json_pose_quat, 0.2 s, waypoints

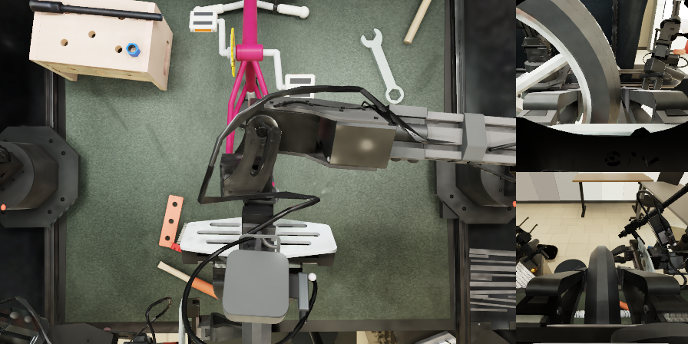R -157 4 323, -91 2 -41, 2 100 0, 34. L -255 6 216, -1 -100 -7, -100 1 1, 38. Camera -4 5 704, 1 -1 -100, -1 -100 1
{"right": {"position": [-0.157, 0.004, 0.323], "rotation": [0.543, -0.008, -0.840, -0.007], "gripper": 0.034}, "left": {"position": [-0.255, 0.006, 0.216], "rotation": [0.487, 0.516, -0.518, 0.478], "gripper": 0.038}}

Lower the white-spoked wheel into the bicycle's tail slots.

{"right": {"position": [-0.065, 0.012, 0.332], "rotation": [0.594, -0.001, -0.805, -0.003], "gripper": 0.000}, "left": {"position": [-0.170, 0.009, 0.232], "rotation": [0.517, 0.523, -0.481, 0.477], "gripper": 0.000}}
